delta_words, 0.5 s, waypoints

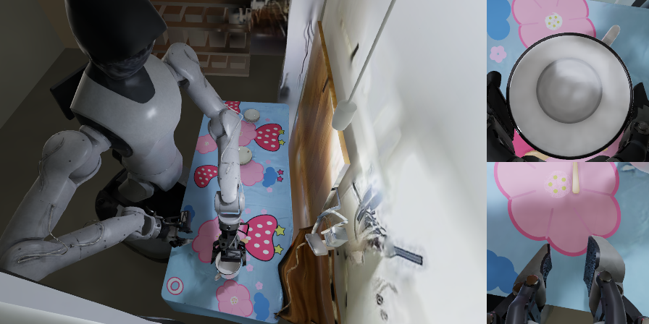R -209 1031 358, 72 69 6, 8 0 -100, 34. L -50 1023 252, -2 71 -70, -100 0 2, 111. Camera 1117, 1 82 58, 100 -1 0

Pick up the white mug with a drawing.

R right 0 open 1 L right 35 up 9 away 25 tipaway 1 cw 14 tipright 22 close 42
